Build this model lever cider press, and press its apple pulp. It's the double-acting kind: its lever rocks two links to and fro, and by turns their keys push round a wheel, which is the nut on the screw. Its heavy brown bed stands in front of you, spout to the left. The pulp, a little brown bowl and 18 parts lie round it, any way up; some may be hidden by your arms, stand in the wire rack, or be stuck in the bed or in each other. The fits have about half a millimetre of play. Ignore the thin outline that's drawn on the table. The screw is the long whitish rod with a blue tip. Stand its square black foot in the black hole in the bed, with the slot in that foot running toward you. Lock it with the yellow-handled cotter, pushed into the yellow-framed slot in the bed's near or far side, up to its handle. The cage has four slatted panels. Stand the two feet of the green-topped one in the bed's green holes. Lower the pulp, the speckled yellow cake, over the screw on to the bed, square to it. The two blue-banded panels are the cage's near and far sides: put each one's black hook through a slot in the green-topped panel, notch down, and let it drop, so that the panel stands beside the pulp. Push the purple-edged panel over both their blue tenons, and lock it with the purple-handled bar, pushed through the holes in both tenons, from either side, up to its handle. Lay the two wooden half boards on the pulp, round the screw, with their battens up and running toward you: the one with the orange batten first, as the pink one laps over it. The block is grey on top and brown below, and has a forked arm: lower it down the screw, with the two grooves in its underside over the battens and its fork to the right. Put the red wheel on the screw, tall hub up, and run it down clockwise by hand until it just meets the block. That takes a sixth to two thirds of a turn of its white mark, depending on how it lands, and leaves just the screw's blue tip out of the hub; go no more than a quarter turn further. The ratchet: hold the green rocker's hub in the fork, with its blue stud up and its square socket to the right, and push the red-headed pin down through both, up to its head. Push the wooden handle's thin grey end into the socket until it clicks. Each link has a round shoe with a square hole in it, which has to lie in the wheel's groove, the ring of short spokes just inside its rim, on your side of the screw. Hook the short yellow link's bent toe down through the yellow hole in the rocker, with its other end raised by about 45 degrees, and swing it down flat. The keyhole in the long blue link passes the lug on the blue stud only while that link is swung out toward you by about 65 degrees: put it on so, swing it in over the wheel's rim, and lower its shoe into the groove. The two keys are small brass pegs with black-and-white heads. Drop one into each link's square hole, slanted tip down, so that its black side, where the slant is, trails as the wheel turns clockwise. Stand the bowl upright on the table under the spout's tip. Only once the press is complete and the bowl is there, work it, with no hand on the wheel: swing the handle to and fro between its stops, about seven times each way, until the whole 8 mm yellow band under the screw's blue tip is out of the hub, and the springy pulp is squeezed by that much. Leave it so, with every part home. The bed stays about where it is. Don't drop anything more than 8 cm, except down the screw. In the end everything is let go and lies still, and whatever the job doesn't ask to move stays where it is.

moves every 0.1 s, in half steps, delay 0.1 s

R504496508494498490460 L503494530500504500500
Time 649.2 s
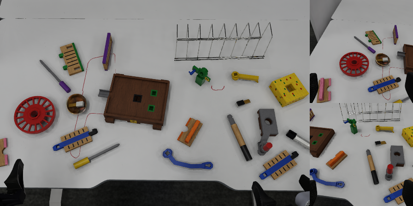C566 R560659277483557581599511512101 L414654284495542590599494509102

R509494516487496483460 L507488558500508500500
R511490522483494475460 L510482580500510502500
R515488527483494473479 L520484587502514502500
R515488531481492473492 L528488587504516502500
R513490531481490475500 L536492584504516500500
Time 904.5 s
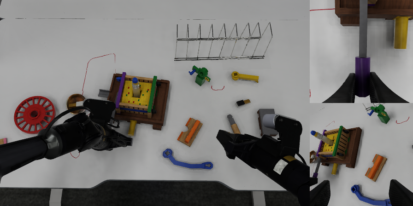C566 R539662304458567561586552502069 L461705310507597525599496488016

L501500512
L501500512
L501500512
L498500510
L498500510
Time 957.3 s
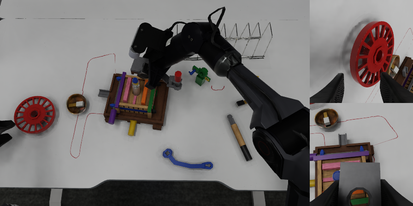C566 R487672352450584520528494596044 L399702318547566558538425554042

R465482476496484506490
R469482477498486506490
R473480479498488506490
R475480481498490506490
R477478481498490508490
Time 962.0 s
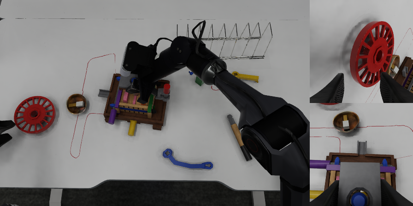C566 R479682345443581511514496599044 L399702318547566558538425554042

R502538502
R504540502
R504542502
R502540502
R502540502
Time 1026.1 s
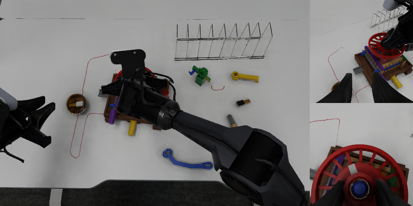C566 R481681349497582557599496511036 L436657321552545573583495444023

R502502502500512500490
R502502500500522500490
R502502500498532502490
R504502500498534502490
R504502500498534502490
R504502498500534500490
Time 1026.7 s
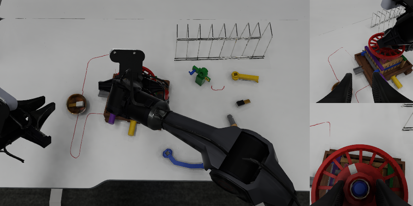C566 R481681349507583556600496494036 L436657321552545573583495444023

R504502498500524500490
R502502498500512500490
hold
hold
hold
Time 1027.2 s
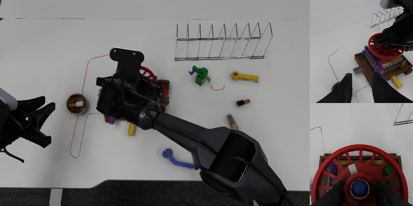C566 R481681349513582555598497481036 L436657321552545573583495444023

R500502500500500500514 L500500500500500500540
R500502500500500500514 L500500500500500500540
R500502500500500500511 L500500500500498500540
L500500500500500500537
L498500500500498500523
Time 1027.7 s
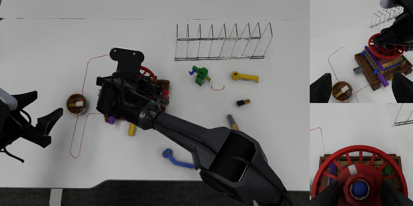C566 R481681350513582556598497481049 L436657321552545573583495444078

L498502500500498500508
hold
hold
hold
hold
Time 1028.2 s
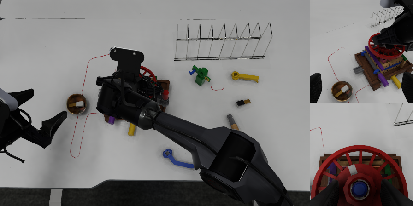C566 R481681350513582556598497481049 L436657321552545573583495444093

hold
R501484488
R501468478
R511450481498498506500
R524434489499498512500
R536424494499498516500 L503494530488502505500
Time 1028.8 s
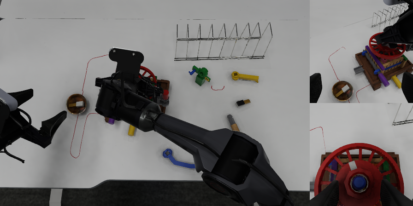C566 R481677347512582555598498482049 L436657321551545573583495445093

R546422502499496520500 L505488558476504509500
R538438504501496518500 L503484560476504509500
R538438502501496518500 L503492568478500511500
R540436498503494520500 L513500573479500513500
R548432494503494522500 L520496583481500515500
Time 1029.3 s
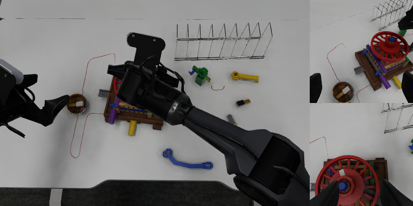C566 R490664347503583555598508482049 L438656331551556565582490443093

R534446496503494518500 L511498562489498513500
R536448494503494518500 L519502559490498510500
R542448488505494518500 L529506565492498510500
R551440484505494520500 L540506576492498510500
R538452490505496516500 L527504557496498510500
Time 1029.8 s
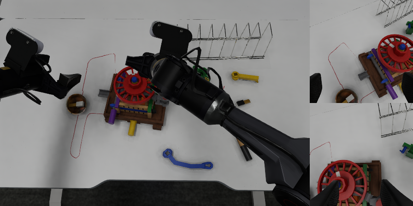C566 R499653346493582556597519484049 L443656343547566559583490445093

R541456484507496516500 L532506553498498508500
R549460476507494518500 L543510556498498508500
R559456471507494520500 L555512566498498508500
R541462480507496516500 L540508550500498508500
R543470476507496516500 L544510544502500508500
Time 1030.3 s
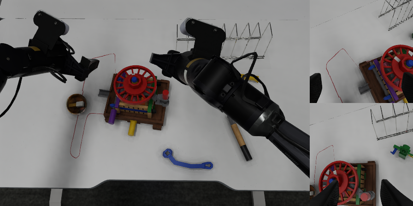C566 R510645341484580558595529486049 L451659354543571557584492447093

R548478466507496516500 L552514544502500508500
R560480457509496518500 L566518551504500506500
R543480470507498514500 L548512540504500506500
R541488468507498514500 L552514534504500504500
R544498462507498514500 L560516533504502504500
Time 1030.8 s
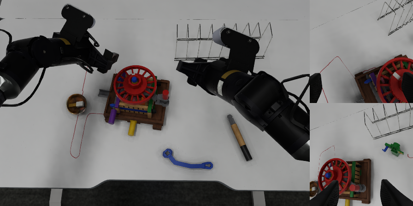C566 R521642335477576560592537488049 L461664361540573556585494447093

R554506451509498514500 L574520537506502504500
R537500466509498512500 L553514528506502504500
R534506464508500510500 L555516524506502504500
R538516460507500512500 L565518523506504504500
R546524452507502512500 L579522524506504502500
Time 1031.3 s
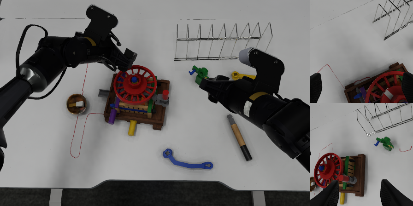C566 R532645325473573563590543488049 L474670366539574555584495447093

R531514467506500510500 L559516519506504502500
R527520467506500510500 L559516515506504502500
R528528463508502510500 L567518513508506502500
R536538454506502510500 L581524512508506500500
R525524469506502508500 L560516509508506500500
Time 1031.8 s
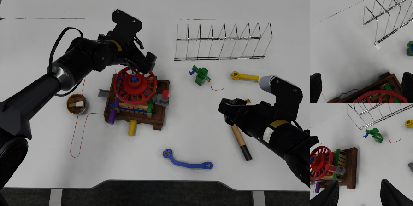C566 R540652317471571564588547487049 L486676367540574555583496445093

R521526471506502508500 L560516505508506500500
R523534467508504508500 L568518503508506500500
R528546461506504508500 L582522502508508500500
R521532473506504508500 L564516501508506500500
R508510490506502506500 L562516499508506498500
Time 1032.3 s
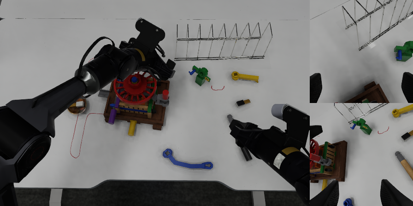C566 R546663308471570565586549485049 L500684366541574554581496442093

R498492500506500506500 L568518497508508498500
R498488504506500506500 L578520494508510498500
R498488504506500504500 L580522488508510498500
R496490504506500504500 L573520487508510498500
R498492502 L552508494508506498500
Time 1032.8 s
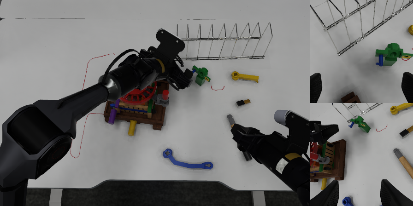C566 R546662308470569566585551485049 L512690364544573553579496439093

R500496502 L546504496508506498500
L542504496506506496500
L536500496506506496500
L536500494506506498500
L534498496506506498500
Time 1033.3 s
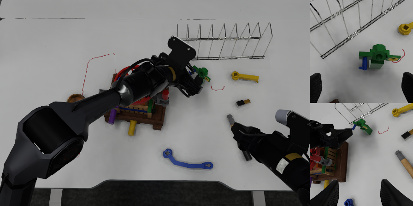C566 R546662308470567567584552486049 L519694362546572552578495438093

L532498497508506498500
L526496499508506498500
L526496499506506498500
L526496497506506498500
L528496497506506498500
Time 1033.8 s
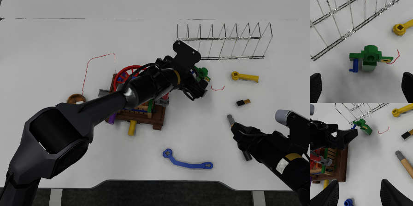C566 R546662308470567567585552486049 L522696361547571552577495437093

L528496497506506498500
L524492499506504498500
L518490501506504498500
L514488503506504498500
L512488503508504500500
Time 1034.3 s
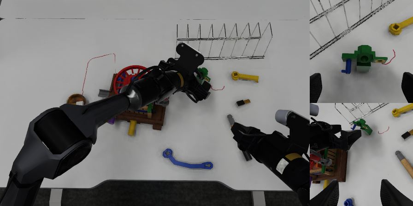C566 R546662308470567567585552486049 L524697360548571551577495436093

L512488503508504500500
L512488503506504500500
L510490502504504500500
L508494500
hold
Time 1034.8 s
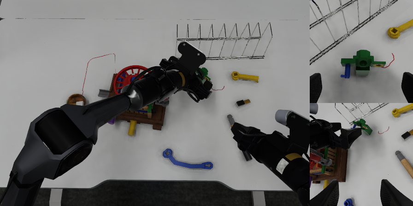C566 R546662308470567567585552486049 L526695361549570553576496435093

hold
hold
hold
hold
L505514512
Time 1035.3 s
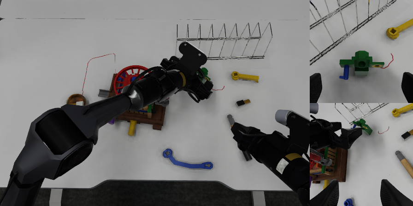C566 R546662308470567567585552486049 L526695361549570553575497435093

L511524522
L509524520
L507524520
L505520520
L503518520
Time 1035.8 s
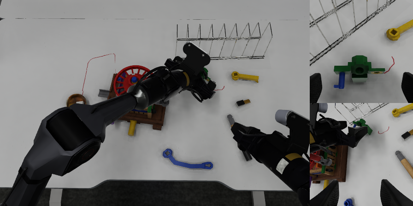C566 R546662308470567567585552486049 L530700363550569552575496434093

L501518518
L497514514
L495514512
L495514512498496500500
L497514514
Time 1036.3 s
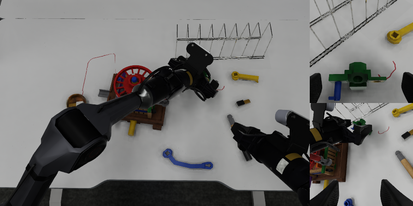C566 R546662308470567567585552486049 L532702365550569552574496433093

L497516514
L495510514
L492506510
L490502508
L488502507
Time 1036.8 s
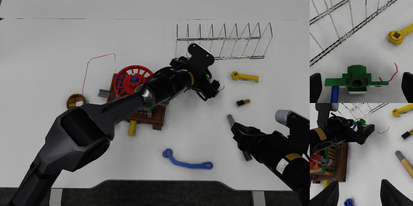C566 R546662308470567567585552486049 L533704366550569552574496433093

L488502507
L488502507
L490502504
L492502502
hold
hold
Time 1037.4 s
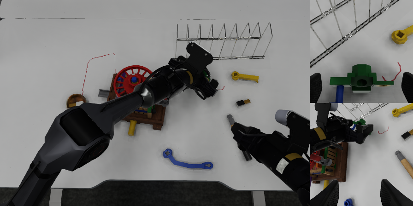C566 R546662308470567567585552486049 L532704367549569552575496434093

hold
hold
R496470508508500502500 L500500500500500500460
R493442516514498503500 L500500500500500500460
R489416525520498505500 L500500500500500500460
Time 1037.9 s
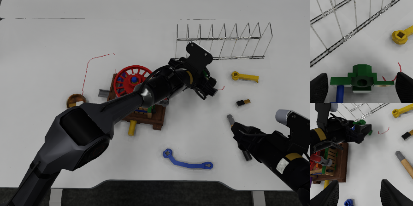C566 R546660308470566568584552486049 L532704367549569553575496434073

R491432518518496503500 L500500500500500500460
R491432516518494501500 L500500500500500500460
R491426516520492497500 L500500500500500500460
R489410519524492499500
R493434512518496499500
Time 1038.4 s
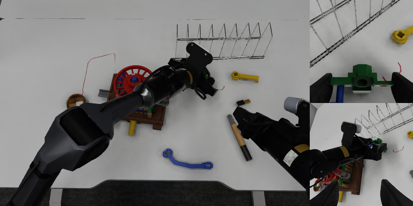C566 R544643313466554577583555498049 L532704367549569553575496434068

R491436512520490491500 L498476498
R489428515525484481500 L498452498
R487426513531478471500 L496430494492492492490
R484436511529476467500 L496416492485484483490
R482458509522478465500 L496414490481478475490
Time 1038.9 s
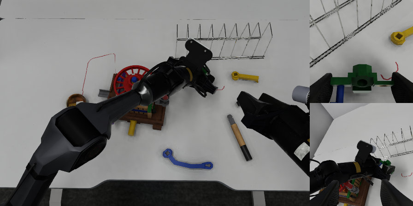C566 R543630314464545582588545514049 L530699365548571551577493437068

R482470509520478463500 L496422490477476469490
R484484507518478461500 L497430488475474469490
R486490505518476457500 L495436484473474469490
R486498503518476457500 L495440480471476469490
R484502503516476459500 L497440478471478469490
